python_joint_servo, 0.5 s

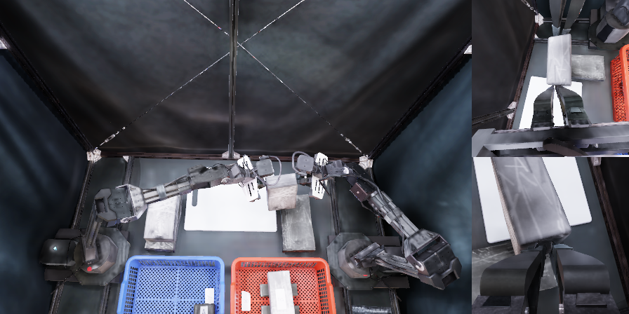R joints -60 -24 33 23 57 -56, 238 -244 221, 18 50 -85, 97 -22 8, 0. L joints 23 27 -21 -6 41 13, 230 -117 206, 19 -66 -73, -97 -23 -5, 0. Camera -211 -1 1255, 46 -2 -89, 1 -100 3
right.servo_j([-1.041, -0.422, 0.577, 0.399, 0.992, -0.973])
right.gripper.move(0.000)
left.servo_j([0.408, 0.469, -0.370, -0.098, 0.715, 0.219])
left.gripper.move(0.000)

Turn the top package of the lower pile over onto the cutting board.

right.servo_j([-0.751, -0.287, 0.578, 0.133, 0.520, -0.732])
left.servo_j([0.407, 0.294, -0.102, 0.233, 0.634, 0.181])
left.gripper.move(0.001)
